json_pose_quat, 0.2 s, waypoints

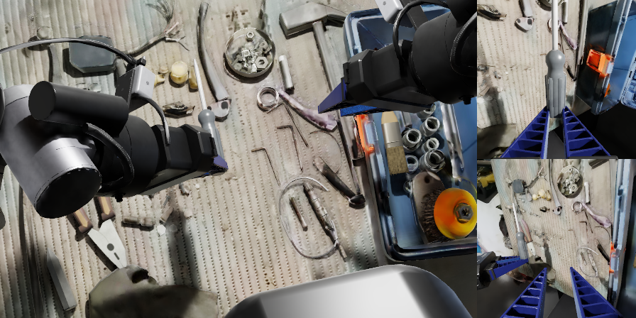R 351 -135 204, 13 57 -81, -12 -80 -59, 34. L 320 18 157, 1 -57 -82, 4 -82 57, 19. Camera 144 28 1081, 19 -4 -98, -21 -98 0
{"right": {"position": [0.351, -0.135, 0.204], "rotation": [0.307, -0.948, 0.078, -0.041], "gripper": 0.034}, "left": {"position": [0.320, 0.018, 0.157], "rotation": [0.300, 0.954, 0.019, 0.001], "gripper": 0.019}}

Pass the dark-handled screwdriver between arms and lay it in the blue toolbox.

{"right": {"position": [0.351, -0.110, 0.208], "rotation": [0.336, -0.937, 0.088, -0.039]}, "left": {"position": [0.327, -0.011, 0.170], "rotation": [0.350, 0.937, 0.010, -0.001], "gripper": 0.000}}
